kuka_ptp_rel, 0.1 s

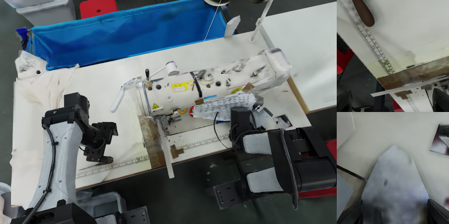R joints -7 91 14 25 43 41, 242 -377 13, 36 -73 -58, -90 -44 1, 61. L joints 0 92 71 -76 15 -68, 253 185 131, -10 -25 -96, 93 -37 0, 80. Camera 63 38 811, 36 -10 -93, -26 -97 0

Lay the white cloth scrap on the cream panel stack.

R: PTP_REL {A1 0.00, A2 0.00, A3 0.00, A4 -0.03, A5 0.00, A6 0.14}
R: GRIP(44.9)
